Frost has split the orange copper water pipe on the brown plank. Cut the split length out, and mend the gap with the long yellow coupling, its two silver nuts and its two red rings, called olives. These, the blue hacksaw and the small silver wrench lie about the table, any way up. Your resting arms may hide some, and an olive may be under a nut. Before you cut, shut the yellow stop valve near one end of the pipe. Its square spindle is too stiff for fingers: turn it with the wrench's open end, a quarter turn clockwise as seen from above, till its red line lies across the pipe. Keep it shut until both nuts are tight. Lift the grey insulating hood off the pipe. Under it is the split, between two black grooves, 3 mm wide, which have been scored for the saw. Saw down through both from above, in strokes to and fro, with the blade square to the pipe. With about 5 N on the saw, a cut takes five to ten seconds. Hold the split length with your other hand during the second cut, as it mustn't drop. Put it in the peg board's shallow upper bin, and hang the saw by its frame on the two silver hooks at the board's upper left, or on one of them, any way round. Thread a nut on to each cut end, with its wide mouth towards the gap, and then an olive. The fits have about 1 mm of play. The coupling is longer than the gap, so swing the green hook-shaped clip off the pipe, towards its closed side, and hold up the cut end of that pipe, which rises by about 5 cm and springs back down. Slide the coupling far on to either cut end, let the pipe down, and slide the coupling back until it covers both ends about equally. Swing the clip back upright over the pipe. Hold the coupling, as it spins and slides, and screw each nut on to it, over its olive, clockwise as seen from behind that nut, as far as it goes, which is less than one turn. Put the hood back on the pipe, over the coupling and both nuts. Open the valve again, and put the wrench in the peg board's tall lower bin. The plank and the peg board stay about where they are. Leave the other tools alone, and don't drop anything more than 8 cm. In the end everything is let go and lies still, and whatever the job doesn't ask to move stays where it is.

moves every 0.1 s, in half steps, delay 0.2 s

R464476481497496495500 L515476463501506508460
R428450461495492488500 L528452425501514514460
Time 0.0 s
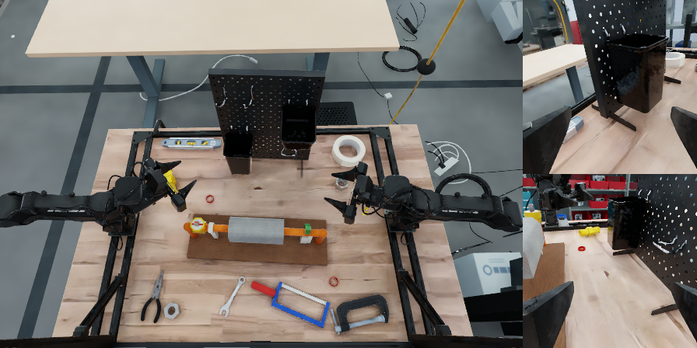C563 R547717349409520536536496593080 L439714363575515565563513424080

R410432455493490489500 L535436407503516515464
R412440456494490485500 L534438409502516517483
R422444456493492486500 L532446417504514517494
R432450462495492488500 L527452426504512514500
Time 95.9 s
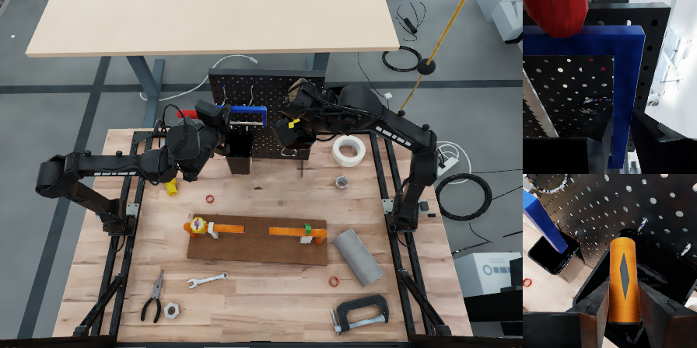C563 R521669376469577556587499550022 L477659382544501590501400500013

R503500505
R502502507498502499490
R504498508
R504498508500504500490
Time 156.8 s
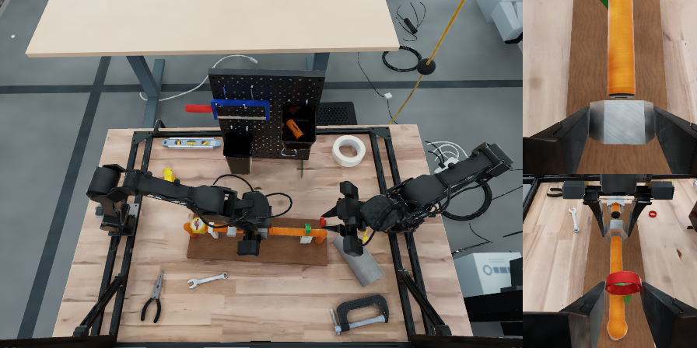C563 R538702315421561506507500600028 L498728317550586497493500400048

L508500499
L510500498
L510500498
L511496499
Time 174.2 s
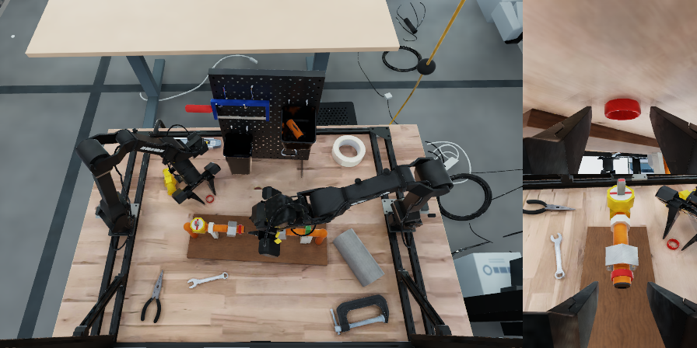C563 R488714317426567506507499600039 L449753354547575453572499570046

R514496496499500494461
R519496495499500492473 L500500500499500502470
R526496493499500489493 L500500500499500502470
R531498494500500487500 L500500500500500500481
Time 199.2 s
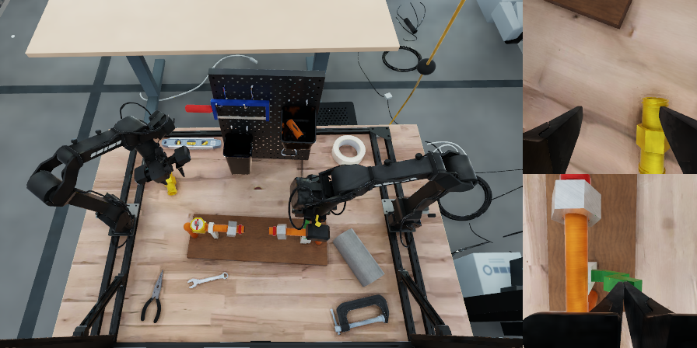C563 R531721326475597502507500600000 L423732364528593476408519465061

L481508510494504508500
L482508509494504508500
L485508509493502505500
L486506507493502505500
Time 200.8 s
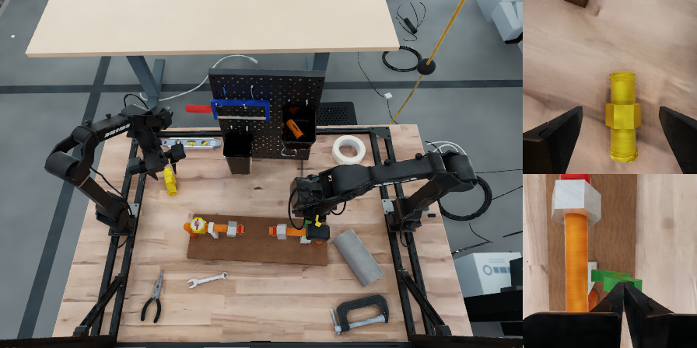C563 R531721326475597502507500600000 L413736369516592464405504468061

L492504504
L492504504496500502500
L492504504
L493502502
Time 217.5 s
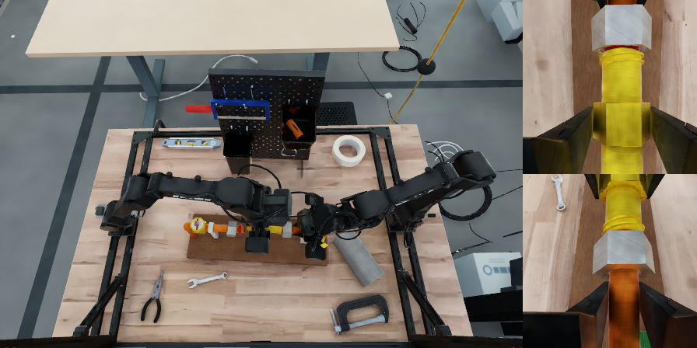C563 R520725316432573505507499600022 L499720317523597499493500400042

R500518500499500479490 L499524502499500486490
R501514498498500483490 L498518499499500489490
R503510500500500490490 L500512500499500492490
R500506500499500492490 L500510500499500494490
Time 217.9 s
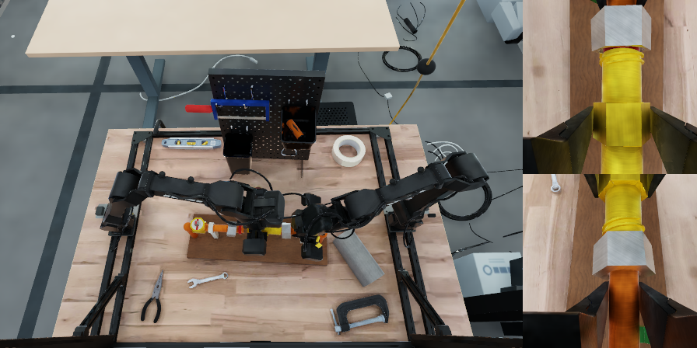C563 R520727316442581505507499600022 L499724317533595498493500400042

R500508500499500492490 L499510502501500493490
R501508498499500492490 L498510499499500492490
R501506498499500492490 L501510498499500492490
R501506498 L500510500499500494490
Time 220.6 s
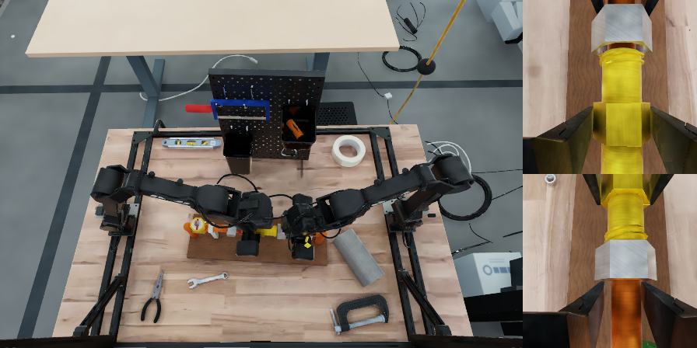C563 R516729315450586504507500600029 L495729318542591498493501400042

L494500501
L496500499
hold
hold
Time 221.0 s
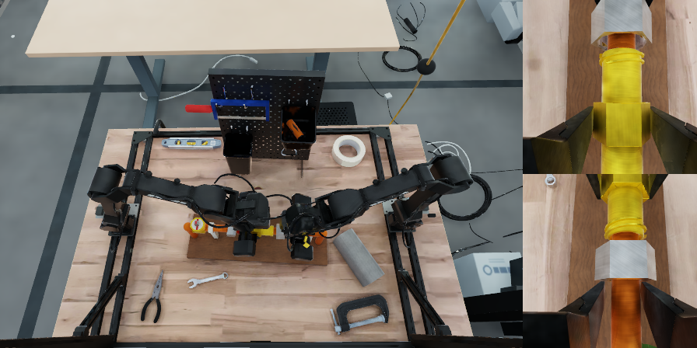C563 R515729316450586504507500600029 L493729318541591498493501400042

hold
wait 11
R503492500 L500498500500500500514
R506480499 L500498500500500500512
R507474501 L500498500485500493510
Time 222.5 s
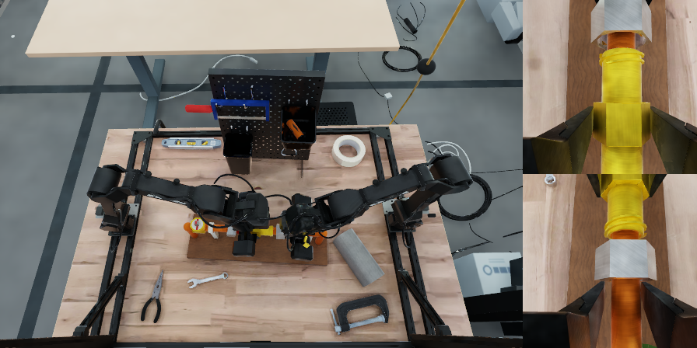C563 R515729316450587504507500600029 L493729318541591498493501400043

R510472500 L498502499469500487500
R510474500 L497502497461500484500
R510474500 L497502497461498484500
R506478499 L497504500470498489500
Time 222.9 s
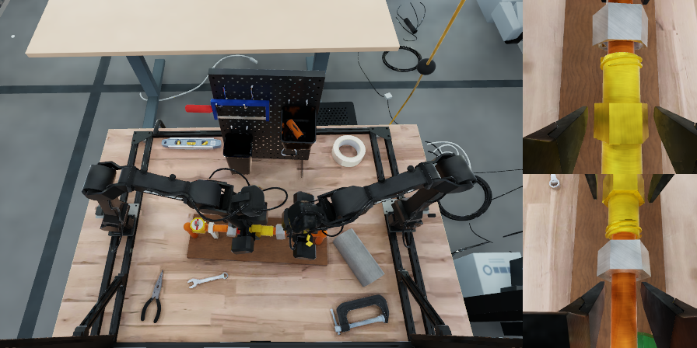C563 R517725315450587504506499600029 L493728318548587486493488401053

R506484499 L496502499478498492500
R508486509 L497502497474498491500
R512484517501500498500 L497502497465496486500
R509486518 L496502499468496489500
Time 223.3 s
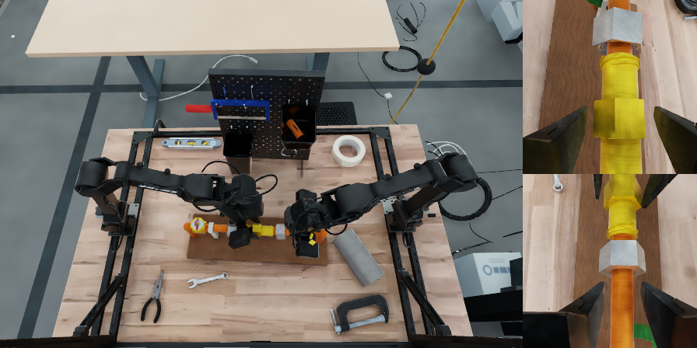C563 R518721316450587504506500600029 L493727317556578471493469405053

R507490514500500497500 L496502499477496494500
R509490515 L498502499488498498466
R513484519 L498504499496498499466
R513482521500500497500 L497504500500500500477
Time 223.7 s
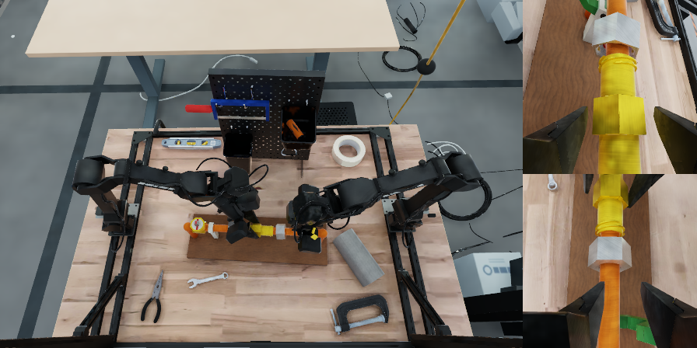C563 R520718319451587504507499600029 L493727317562566459493452413047

R512484523 L498504499499500502483
R510486516 L498504499502502501483
R508490512500500497500 L498504499502500501483
R508490509500500497471 L498504499
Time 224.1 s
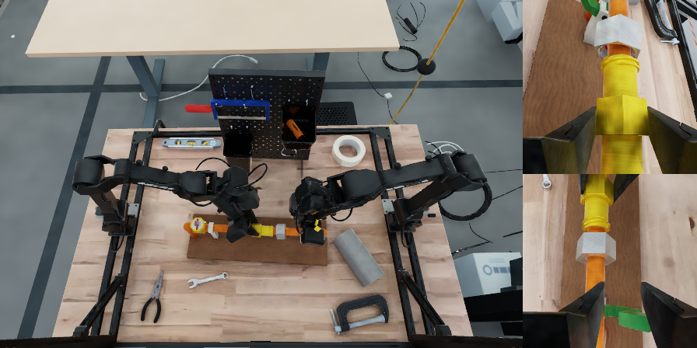C563 R522715323453588504507499600029 L493727317563566459494451413037

R507490511501500498471 L497502497
R509488515501500498484 L498504496
R512484520 L497506497
R515488523499500494500 L498506499
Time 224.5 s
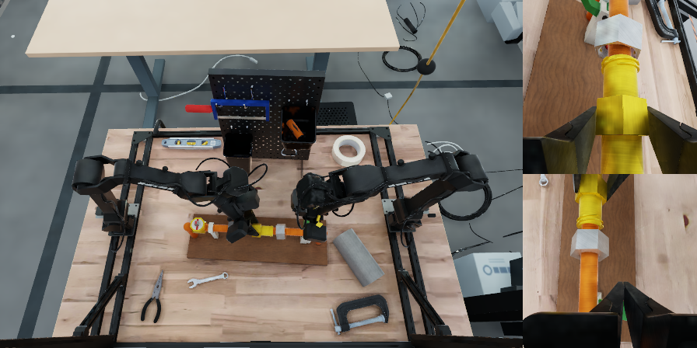C563 R524714325454589504507499600000 L493727317563566460494452412037

R515492523499500492500 L497504497
R513500521499500489500 L498502499483502502490
R512510520500500487500 L498504499468502505490
R512518517500500487500 L495504496459504505490
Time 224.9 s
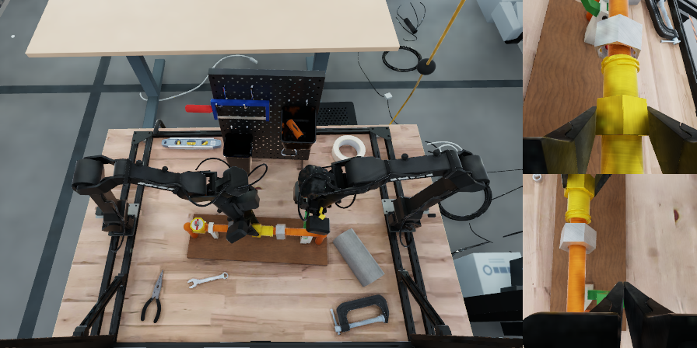C563 R527711329458591504507499600000 L493727317563565459494451413037

R510522516499500486500 L497502495461502504490
R511524515499500486500 L497502495461502504490
R510522516499500489500 L497504497461502504490
R511524515499500489500 L497502495461504504490
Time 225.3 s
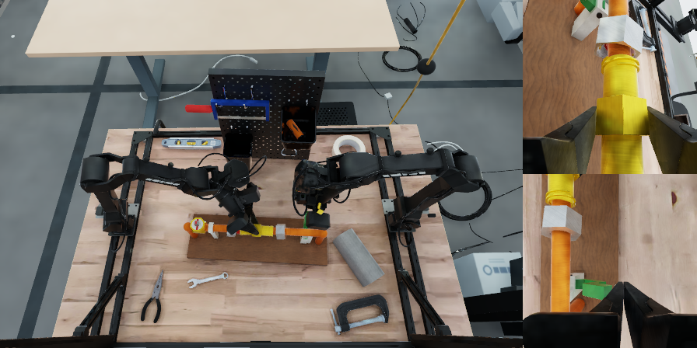C563 R529715333467594503507499600000 L493727317562553443495430429037

R510524516500500487500 L497502495461504504490
R506524508499498492500 L495502496461504504490
R500524503 L495502496459504505490
R500526500 L497502495461504507490
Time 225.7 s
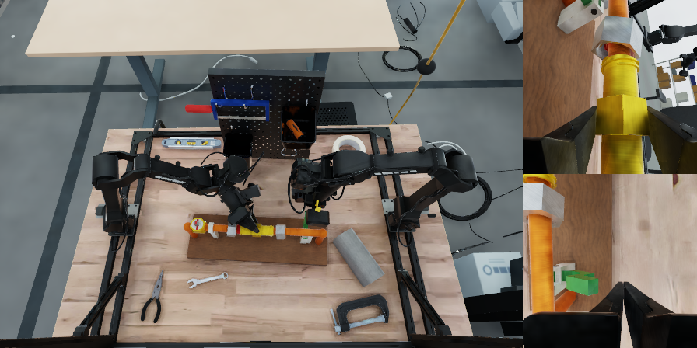C563 R531720336475597503507499600000 L493726317562537430496413450037

R500526500 L495502493461502507490
R500520500 L497500495469502503490
R500514500 L495500493476502501490
R499506489 L495500493489504501490
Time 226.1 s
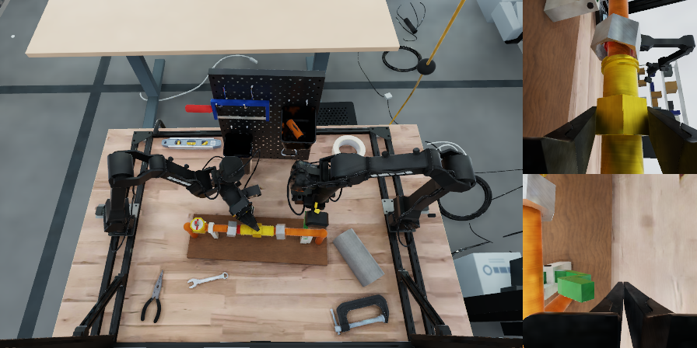C563 R531724336476597502507499600000 L494726317561518423498403475037

R498500477 L495502493
R499496470 L498500496
R497496472 L497502495
R498496480 L497500495
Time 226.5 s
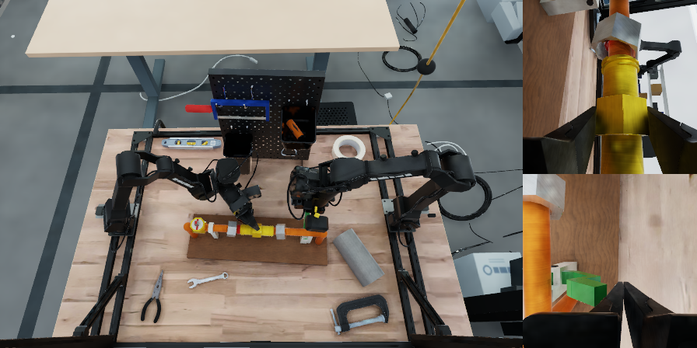C563 R531726333475597502506500600000 L493726317561513422499402483037

R499492479 L497502495
R502490478 L497500495
R499488479 L497502495
R498488483 L497502495
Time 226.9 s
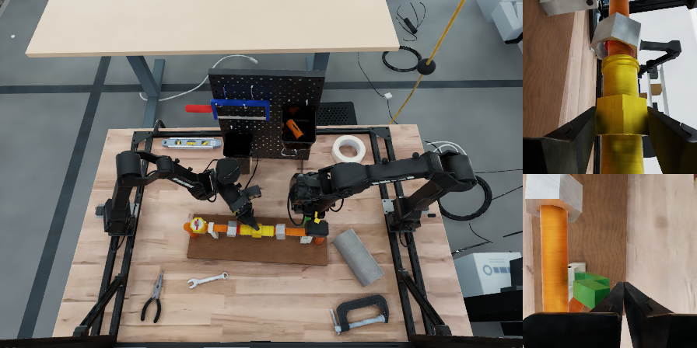C563 R531724329475597503506498600000 L494726317561513422499402483037

R499488486 L497502495
R500490487 L497502495
R500490490 L497502495
R498492490 L497500495
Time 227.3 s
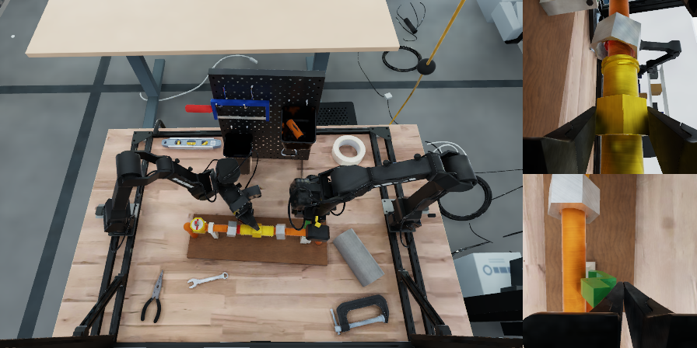C563 R531722326475597503506499600000 L493726317561513422499402483037

R499496489 L497502495
R499496489 L498500496
R499498489 L498502496
R499498492 L498502496
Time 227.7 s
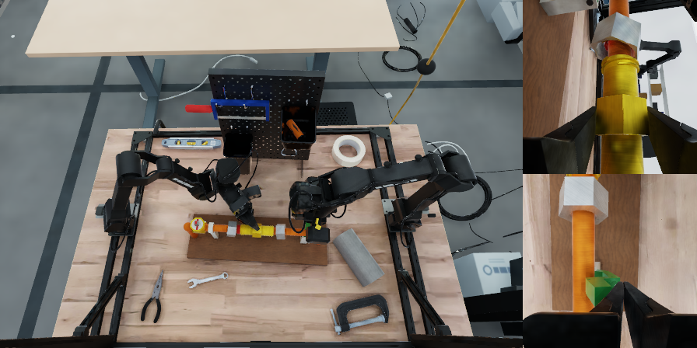C563 R531721324475597503506499600000 L493726317561513422499402483037

R500498490 L497500495
R499498492 L497500495
R499498492 L497502495
R499498492 L497502495
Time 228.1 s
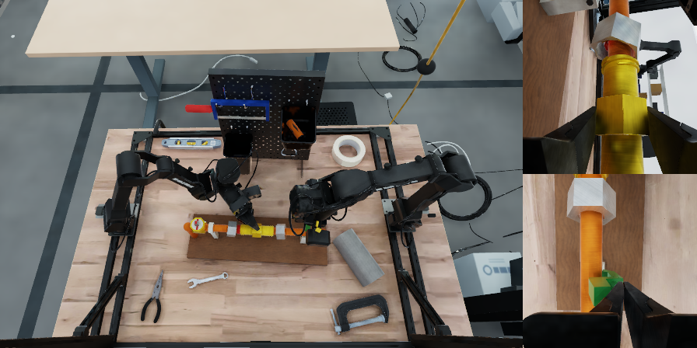C563 R530720322475597503506499600000 L494726317561513422499402483037

R499498492 L497502495
R499498492 L497500495
R499496489 L497502495
R499496489 L497502495
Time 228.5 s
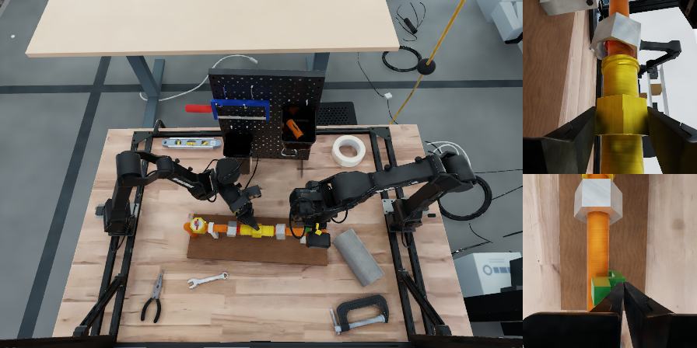C563 R530720321475597503506499600000 L494726317561513422499402483037

R499498494 L497500497
L497500495
L497502495
L497502495
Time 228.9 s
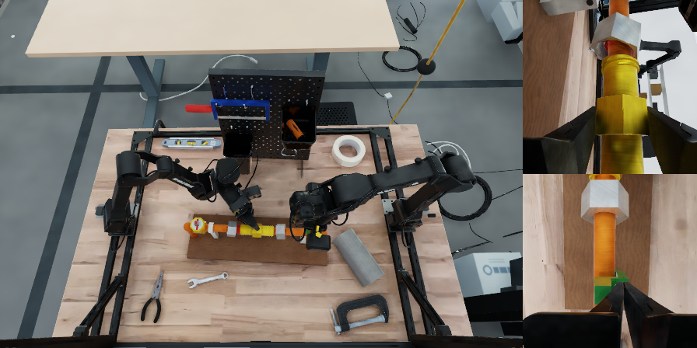C563 R530720319475597503506498600000 L494726317561513422499402483037

L497502495
L498502496
L497502495
L498500496
L497500495
R502478507 L497502495
R501454514 L497502495
R491470508503500500540 L497502495
R481498495507498501540 L498502496
R475512487509498502540 L497500495
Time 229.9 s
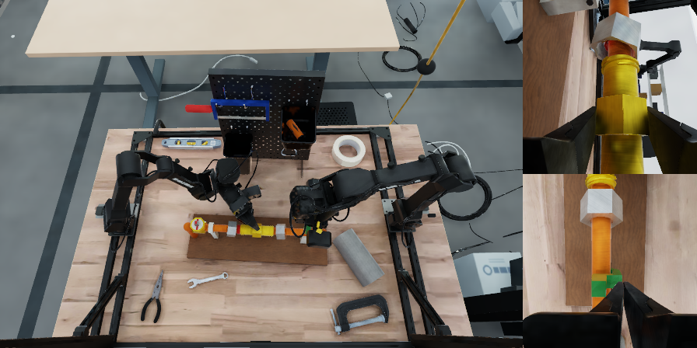C563 R530715320475597503506499600004 L493726317561513422499402483037

R473510488509498502535 L497500495
R473508488509498502522 L497502495
R474508491509498502510 L498500496
R475510490510498503500 L498500496
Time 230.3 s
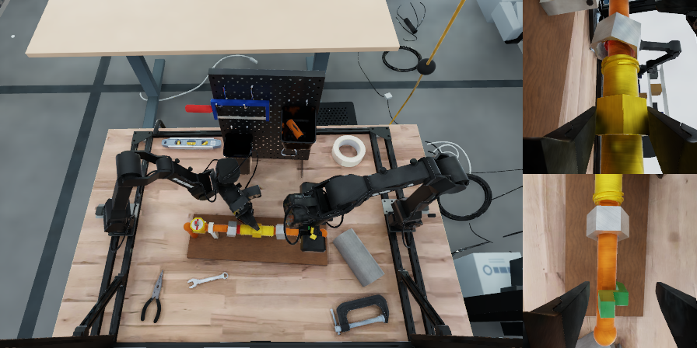C563 R525716318474596508505493600058 L493726317561513422499402483037

R475510490509498502500 L497502495
R475508490516496506500 L497502495
R475508492523494506500 L498502496
R475508492528494507500 L497502495
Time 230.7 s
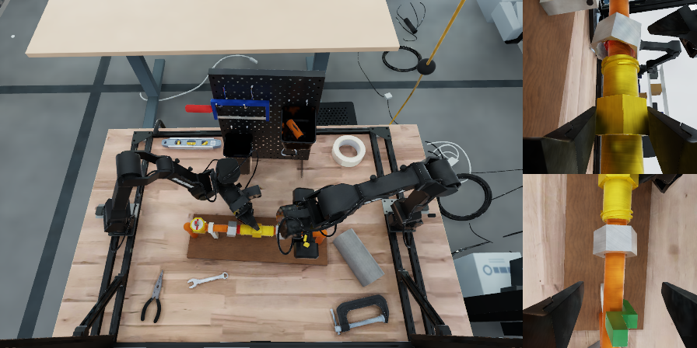C563 R520718316472595514503486599063 L493726317561513422499401483037

R474508491528494507500 L497500495
R474508491528494507500 L497502495
R475508490529492506500 L497500495
R485504496517496504500 L497502495
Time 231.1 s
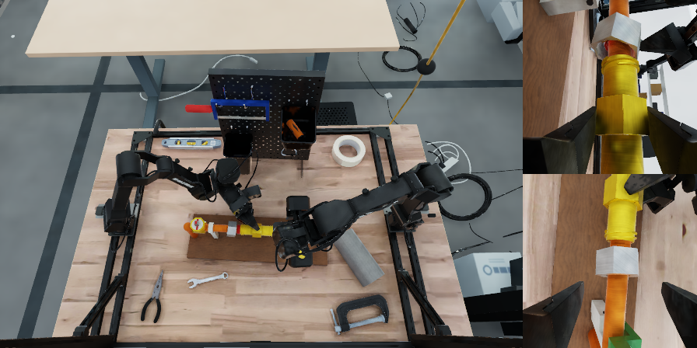C563 R515720314467590529499469595063 L493726317561513422499401483037

R487504494517496504500 L498502496
R481506495519496505500 L497502495
R484506494519496505500 L497500495
R492510501509498502500 L497502495
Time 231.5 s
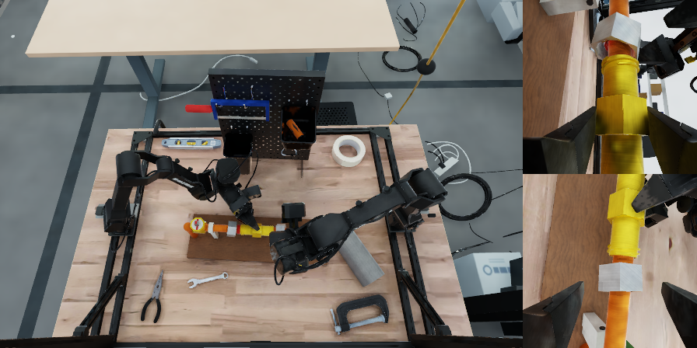C563 R512721313463584540497455589063 L493726317561513422499401483037

R498514509 L497500495
R500516510 L498500496
R499516507 L497502495
R499510507 L497502495
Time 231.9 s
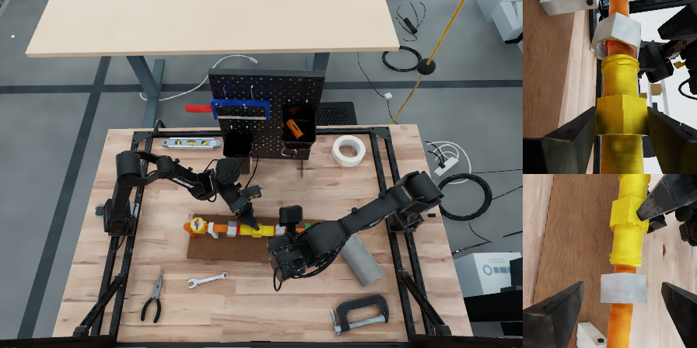C563 R510723313461580545496450587063 L493726317561513422499401483037

R502508504 L497500495
R502506504 L497500495
R501508506 L497502495
R501510506 L497502495
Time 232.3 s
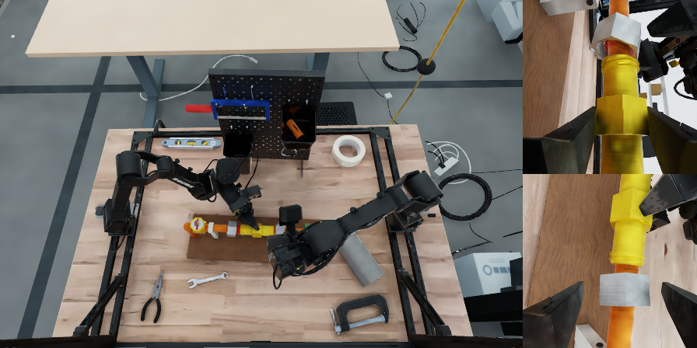C563 R510725314461580545496450586063 L493726317561513422499401483037

R501510506 L497502495
R501510506 L497500497
R501508506 L497500495
R501508506 L497502495
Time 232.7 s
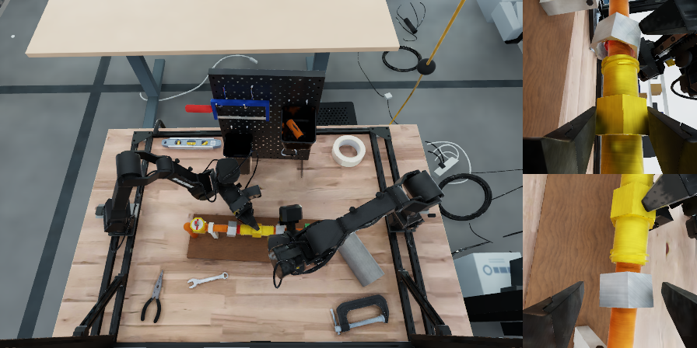C563 R510727315461581545496450587063 L493726317561513422499402483037

R501508506 L498500496
R501508506 L497502495
R501510506 L497502495
R501510506 L497500495
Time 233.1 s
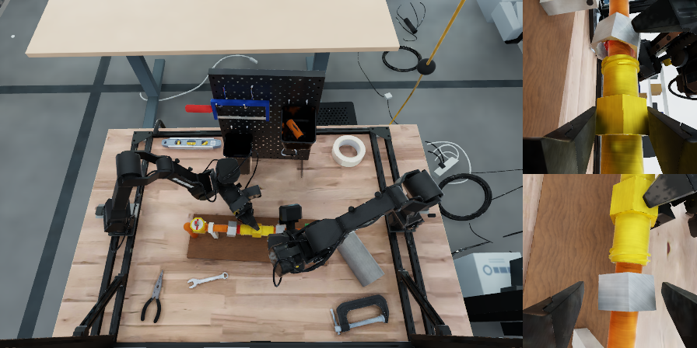C563 R510728316461581545496450587063 L493726317561513422499401483037

R501508506 L497500495
R502504504 L498500496
L498502496
L497500495
